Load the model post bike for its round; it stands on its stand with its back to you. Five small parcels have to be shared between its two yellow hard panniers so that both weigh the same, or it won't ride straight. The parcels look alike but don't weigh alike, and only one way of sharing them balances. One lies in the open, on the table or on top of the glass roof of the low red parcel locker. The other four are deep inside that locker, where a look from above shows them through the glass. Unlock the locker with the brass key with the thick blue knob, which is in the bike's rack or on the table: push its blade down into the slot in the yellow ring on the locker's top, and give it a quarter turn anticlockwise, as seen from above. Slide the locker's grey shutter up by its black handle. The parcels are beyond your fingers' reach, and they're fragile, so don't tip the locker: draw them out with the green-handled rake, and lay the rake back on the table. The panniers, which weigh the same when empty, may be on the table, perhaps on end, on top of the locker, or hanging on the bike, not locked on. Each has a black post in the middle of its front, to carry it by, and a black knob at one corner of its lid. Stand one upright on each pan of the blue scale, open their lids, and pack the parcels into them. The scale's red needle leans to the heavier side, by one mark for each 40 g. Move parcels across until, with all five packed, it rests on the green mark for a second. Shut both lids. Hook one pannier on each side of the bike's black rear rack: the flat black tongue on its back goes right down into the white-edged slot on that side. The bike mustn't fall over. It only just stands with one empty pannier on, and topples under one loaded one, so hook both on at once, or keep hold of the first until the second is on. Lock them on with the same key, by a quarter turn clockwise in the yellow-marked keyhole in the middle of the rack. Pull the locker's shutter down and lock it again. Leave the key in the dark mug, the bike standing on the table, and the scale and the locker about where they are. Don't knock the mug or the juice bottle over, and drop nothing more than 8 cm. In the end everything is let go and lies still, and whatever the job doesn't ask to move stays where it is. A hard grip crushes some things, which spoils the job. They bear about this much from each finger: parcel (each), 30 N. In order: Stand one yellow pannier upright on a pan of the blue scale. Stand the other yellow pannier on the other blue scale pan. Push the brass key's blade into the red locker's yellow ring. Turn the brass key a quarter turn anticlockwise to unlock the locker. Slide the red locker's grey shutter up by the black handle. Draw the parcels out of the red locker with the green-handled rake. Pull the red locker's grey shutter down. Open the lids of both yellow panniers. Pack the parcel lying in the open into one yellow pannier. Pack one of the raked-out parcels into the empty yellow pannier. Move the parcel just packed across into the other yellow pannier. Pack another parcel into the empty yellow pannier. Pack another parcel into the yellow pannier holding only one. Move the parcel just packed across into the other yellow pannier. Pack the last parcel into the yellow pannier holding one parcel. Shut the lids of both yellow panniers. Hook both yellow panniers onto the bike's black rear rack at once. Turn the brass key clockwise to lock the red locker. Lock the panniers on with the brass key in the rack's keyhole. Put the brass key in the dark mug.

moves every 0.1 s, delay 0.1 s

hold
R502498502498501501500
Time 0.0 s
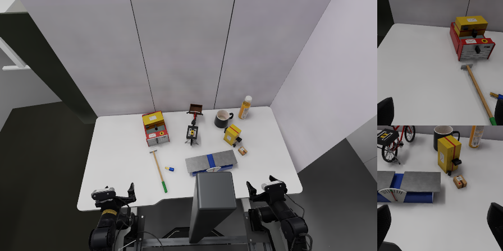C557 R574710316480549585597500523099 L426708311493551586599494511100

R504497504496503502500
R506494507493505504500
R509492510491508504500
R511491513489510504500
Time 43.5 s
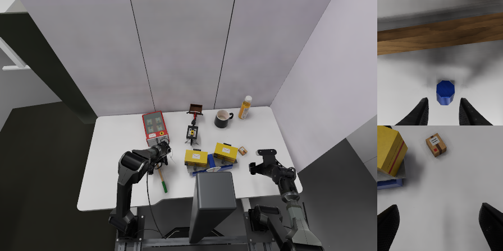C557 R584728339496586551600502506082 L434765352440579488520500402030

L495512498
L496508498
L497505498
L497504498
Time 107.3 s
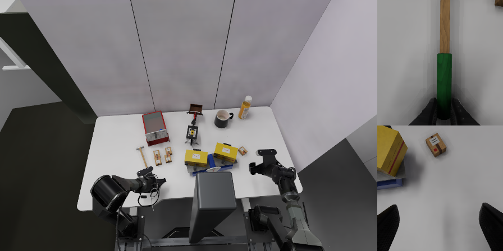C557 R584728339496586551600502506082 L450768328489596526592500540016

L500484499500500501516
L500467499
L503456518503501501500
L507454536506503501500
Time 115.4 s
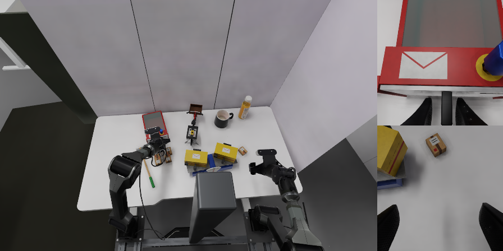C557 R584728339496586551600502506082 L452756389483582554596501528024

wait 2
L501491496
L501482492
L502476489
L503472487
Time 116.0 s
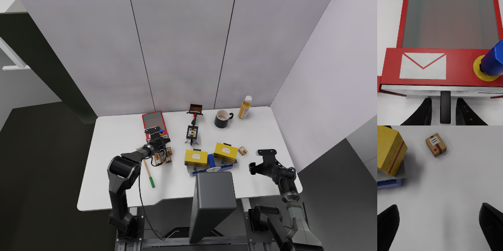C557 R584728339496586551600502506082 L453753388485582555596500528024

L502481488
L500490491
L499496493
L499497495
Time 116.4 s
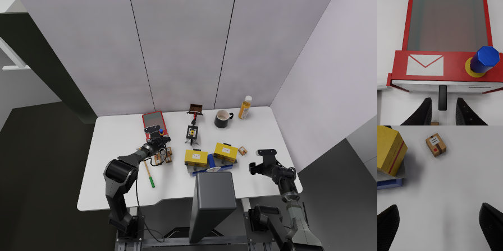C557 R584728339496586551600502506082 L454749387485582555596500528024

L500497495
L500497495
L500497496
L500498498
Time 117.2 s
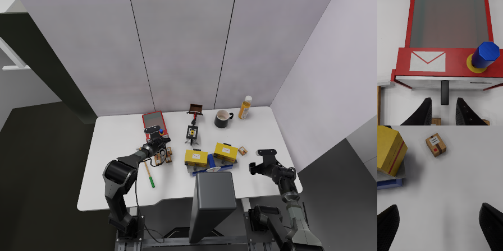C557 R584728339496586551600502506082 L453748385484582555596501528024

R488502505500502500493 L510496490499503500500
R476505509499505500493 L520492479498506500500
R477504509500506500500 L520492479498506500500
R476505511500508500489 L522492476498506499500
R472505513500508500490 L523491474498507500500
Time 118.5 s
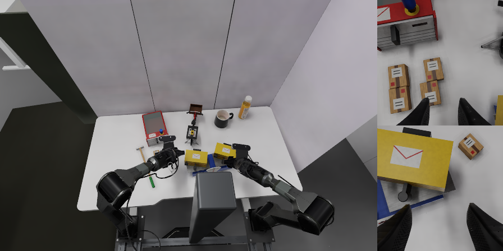C557 R556733348505587548599503485051 L476738363497586551600501505028

R467506513498509499495 L528487471497508500500
R475505510499507499500 L523489479498506499500
R477505509499507499490 L523491480499506499500
R478505508499506498490 L522495481499506499500
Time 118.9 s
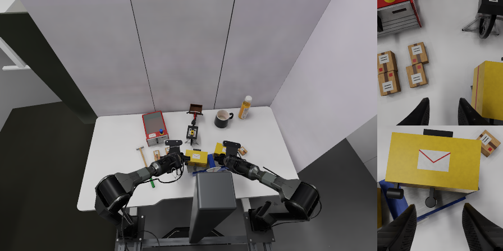C557 R546735351508588546597503478042 L484736354500587549600502497028

R478505508499506498495 L523496481499506499500
R481504507499505498500 L521496484499505498500
R485503506499505498500 L518496487499504498500
R488502505500504498495 L514499491500503499500
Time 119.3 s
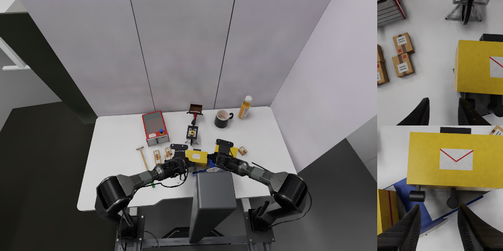C557 R539736353511589545596502472037 L490736348504588547599501490028

R491502504500503498495 L511501494
R493502503499503499500 L510503496500501499500
R494502503 L509504497
R494502502 L508506498500501500500
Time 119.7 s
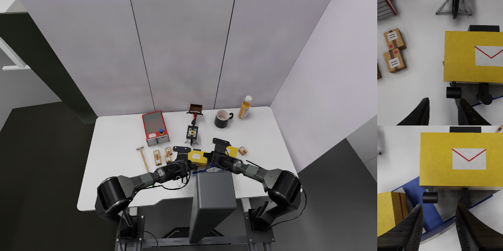C557 R536737355512589544595502470033 L493736345505588546599501487028

R494502501499503498500 L508507497
R495502500499503498500 L507508498500501500500
R497502499 L505507500
R500502499 L503506501
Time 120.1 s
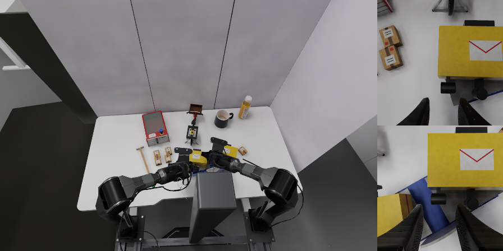C557 R534737355513589544595502468033 L494736344506589546599501487028

R501502499 L503506502
R501501499 L503505502
L503505502
L503505502
L503504501
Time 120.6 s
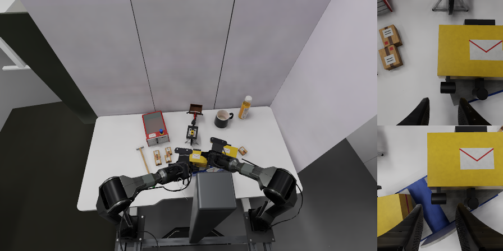C557 R534737355514589544595501467033 L494737344505589546599501487028

L503502501
hold
hold
hold
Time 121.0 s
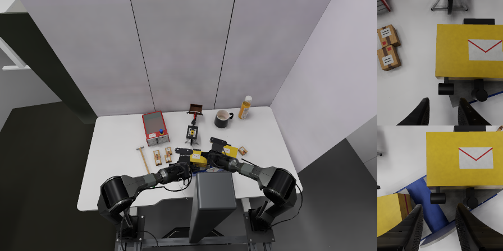C557 R534737355515589543595500467033 L494738344505589546599501487028

hold
R501508503 L501507504
R502516507 L502514508
R502520509 L502519511
R503521511 L500522512
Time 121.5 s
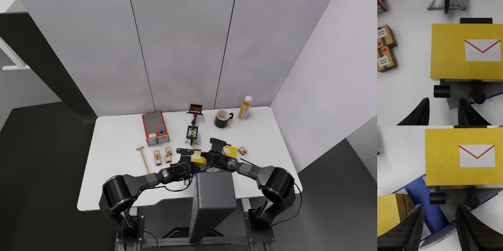C557 R534741356515589542594500466033 L496741346506588546599501485028

R503514509 L498515509
R503508506 L497508505
R502503503 L496503503
R503502502 L496502502
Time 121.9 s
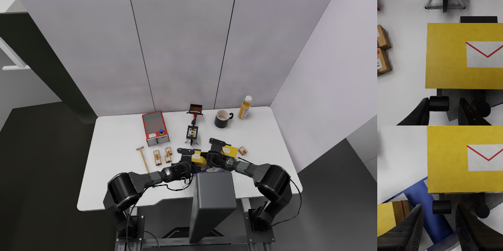C557 R534744358515589543594501467033 L497744347507588546599501485028

R503502502 L496502502
R503502502 L495502502
R502501502501499500495 L496501501500499500495
R501500501501499501495 L498501501500500500495
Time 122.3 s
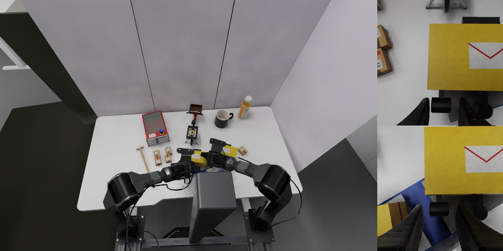C557 R535744358515589543594500467031 L496745348506589546599501486027

R500500501500499501490 L499500500500500500490
R500499500500499500490 L500499500500500500490
R500498500500500500490 L500499500500500500490
R499498500500500500490 L500499500500500500491
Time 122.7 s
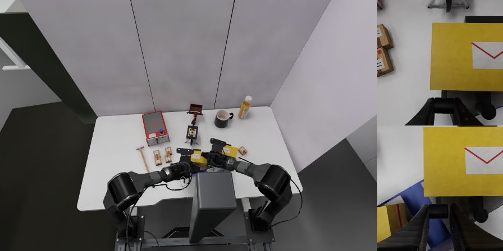C557 R535745358514589543595501468018 L496745348506589546599501486018

R499498500500500500491 L500499500500500500495
R499499500500500500495 L500499500500500500495
R499499500500500500495 L500499500500500500495
R500492501500500500495 L500492501500500500505
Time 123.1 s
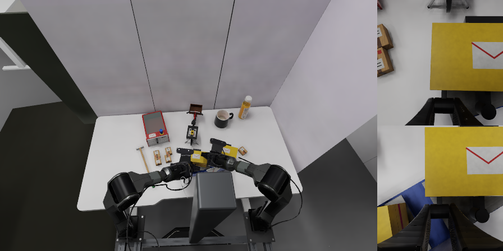C557 R535745358514589543595501468018 L496745348506589546599501486017

R501485502500500500505 L500485503
R501479504 L501479505
R502477505 L502474507
R503478507 L503472509
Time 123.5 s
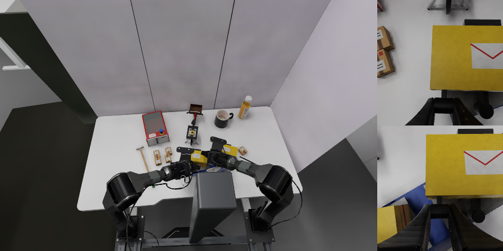C557 R535740359514589544595500468018 L496742349506589546599501486017

R504479508 L503473510
R505480510 L503474512
R505480512 L503475513
R506481513 L503476515
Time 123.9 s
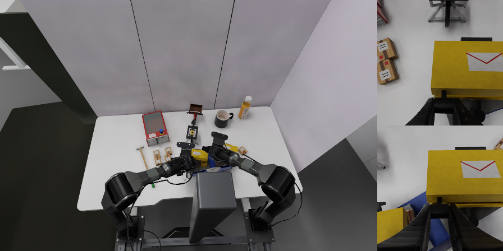C557 R536733363514589544595500468018 L497735352506589546599501486018

R506482514 L503477516
R506484515 L503480517
R507486515 L504483517
R507489517 L504487518
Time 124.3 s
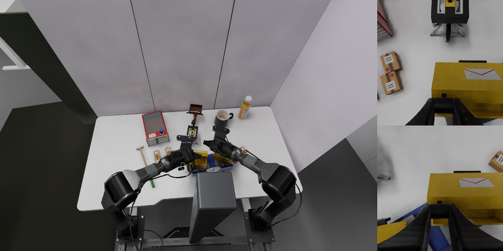C557 R538727368514589544595501468018 L497729358506589546599501486018

R507492518 L505489519
R507495520 L505491520
R507497520 L506492521
R507499520 L506495521
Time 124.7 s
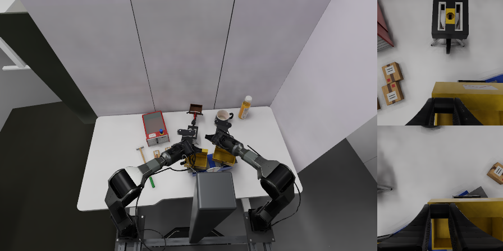C557 R540725374514589543595501468018 L498727364505589545599501486018

R507500520 L506496521
R507503519 L505498519
R506504517 L505499517
R503504511 L504498511
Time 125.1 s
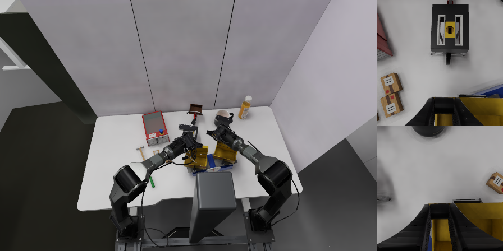C557 R542726379515589542594500467018 L498728370505589545599502486018

R500502507 L503497507
R498501505 L503496504
R498500504 L502496503
R499500504502499501515 L502496502501500499515
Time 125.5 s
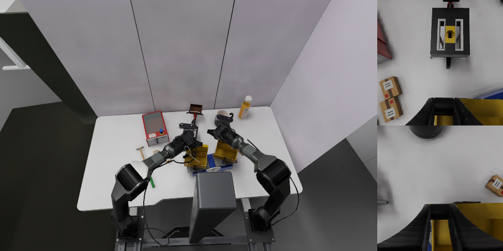C557 R543727380515590542594499467018 L499728372505589545599502486018

R499500503502499501515 L502496502501500499515
R499500502501499501509 L502496502501500499510
L502498501
hold
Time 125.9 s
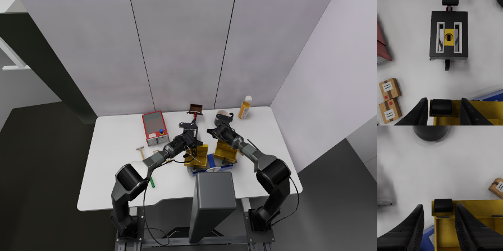C557 R542726382514589543595501468031 L499727372506589546599501486031

hold
R499492495 L499492496
R498483492 L498483492
R498477490 L497478491
R497475489 L498474489
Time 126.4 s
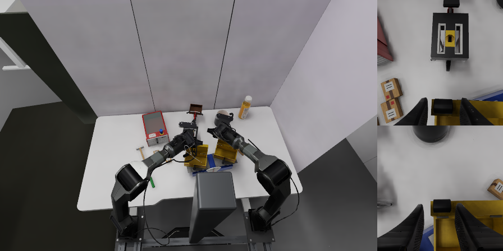C557 R542723381514589544595501468031 L498725372504589546599502487031

R497483491 L500481490
R497491494 L501488492
R498496496 L501494494
R497497497 L502495495
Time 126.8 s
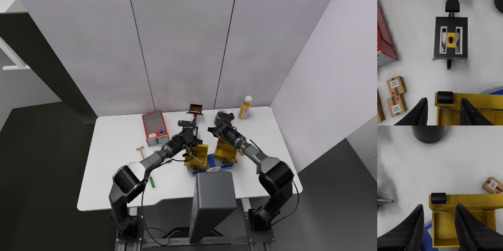C557 R542720379514589544595501468031 L498721371504589546599502487031

R497497497 L502495495
R497497497 L502496496
R498497498 L502496496
R499498498 L501497498
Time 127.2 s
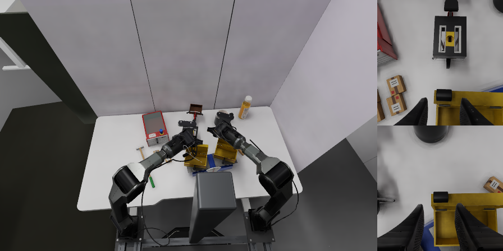C557 R541719379514589544595501468031 L498720370505589546599501487031

hold
hold
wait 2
R507504488500498500500 L489506493499498500500
R513509475500495500500 L478512486499495500500
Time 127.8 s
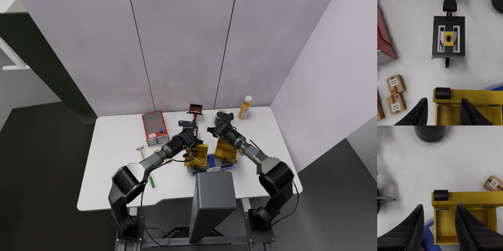C557 R542719378514589543595501468031 L498720369505589546599501487031

R511509477500495500500 L480512488499496500500
R511511476500494501500 L478518489499494499506
R512512473501493501500 L475522490499494499506
R516515467500491501500 L469527488499492499500
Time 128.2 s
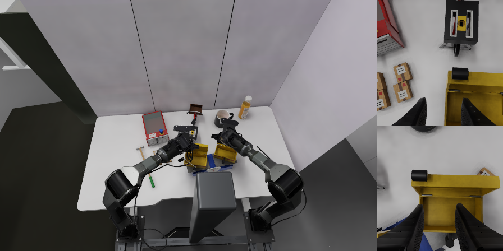C557 R547721368511589543596501473031 L491724363503590543600501491037

R511512477500494501500 L477520493499494500500
R511512477500493501500 L478522497499493500500
R514513474501492502500 L476526498499492500500
R518516467500490502500 L470532496498490500500
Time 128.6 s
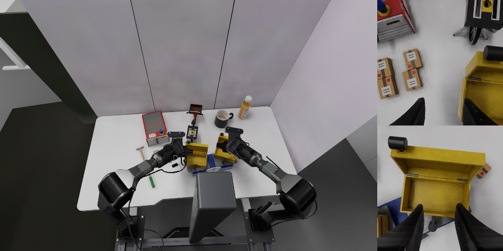C557 R552724359507589544598502482031 L484731359500591542600501498037

R513513477500493501500 L478524498499492500500
R514514478500493501506 L479525501499492499508
R517516477501491501506 L477529504499491499508
R521519471500489502500 L473536504498489499500
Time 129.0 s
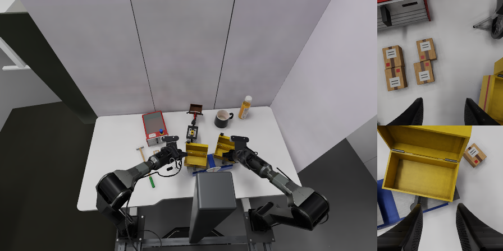C557 R558728350502590544600503491036 L477738358497592540600500507044

R523523478500486502500 L476539512497488500500
R525525486500483502500 L481543519497488500500
R521523493501484502500 L485540520496490501500
R522525498501482502505 L489534519497491501506
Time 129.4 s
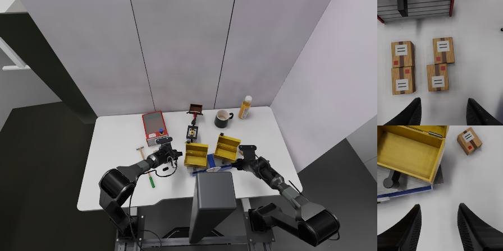C557 R567735344493590542600505507036 L470749362493593536598500519044

R523526502501481503505 L492528518498493500506
R518520503502485502500 L496519514499495500500
R511515503502490501500 L497513510500497500500
R511516514501491501500 L497509506
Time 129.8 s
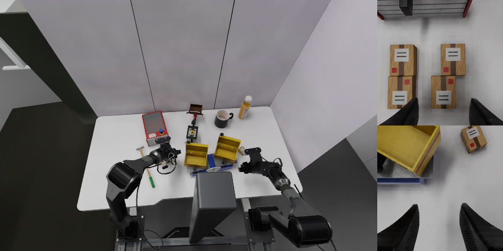C557 R572741344482589542597508524041 L469755366490593534597501525049

R515521525500489501500 L497507504
R516521531501487501500 L498507503
R514519538502488501505 L497507502
R513516541502489501505 L497507502
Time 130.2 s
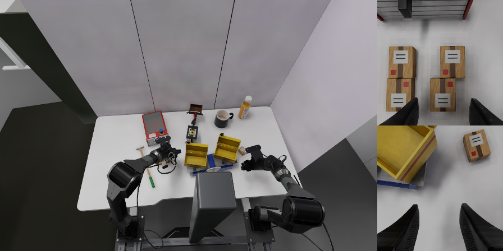C557 R575747352475589538592510537043 L469755366490593535597501525049

R512517543501490501500 L498505502
R510513529500494500500 L498504501
R507512526500495500500 L499502500
R506511524499496501500
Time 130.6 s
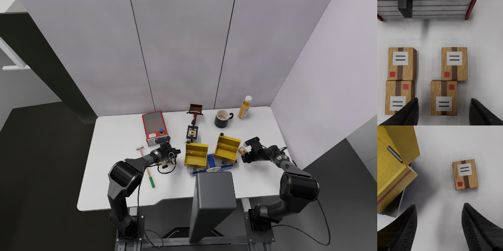C557 R578750364471588537588509546045 L468756367490593535597501526049

R506512525499495501500
R505511522499496501500
R504510517499497501500
R503508509
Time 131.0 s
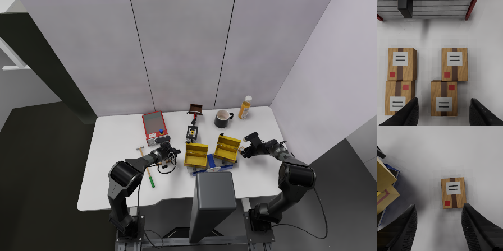C557 R579753372469588536585509551045 L468756367490593535597501526049

R503508507498499501500
R502507507
R503507508498499501500
R503508507498499501500
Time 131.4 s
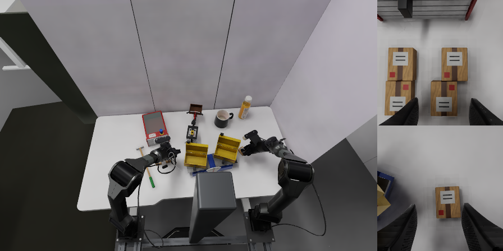C557 R579753376468588536585509553045 L468756367490593535597501526049

R503508506498498501500
R503509505
R503508503
R503507501
